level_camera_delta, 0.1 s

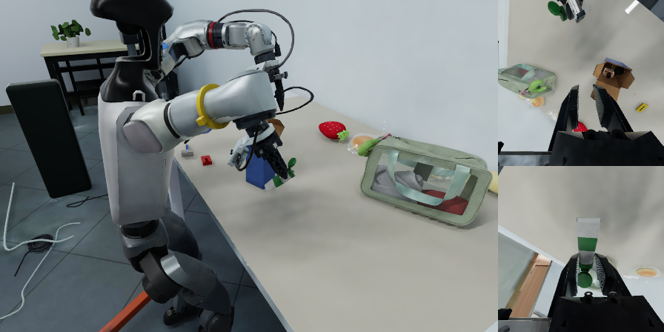R 76 344 563, 49 86 -13, -4 17 98, 24. L 68 247 716, 23 94 -27, -86 32 39, 21. Camera 483, 0 50 86, 100 0 0

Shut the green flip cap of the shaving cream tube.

R506476525497482485497 L501483500487495498493
